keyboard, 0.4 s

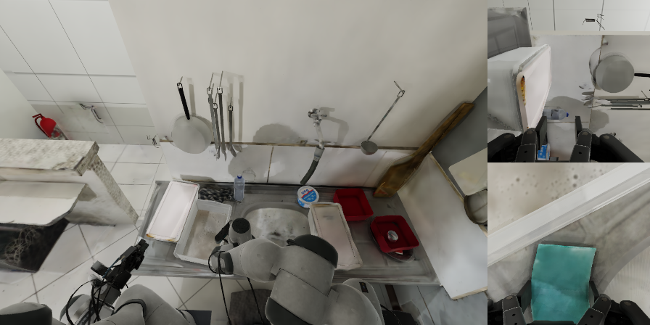R -26 1163 404, -8 100 5, 63 1 78, 74. L -414 965 370, 42 -1 91, 0 -100 -1, 40. Camera 1162, 1 76 65, 100 -1 0

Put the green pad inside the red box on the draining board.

R> a1 r2 s1 x41
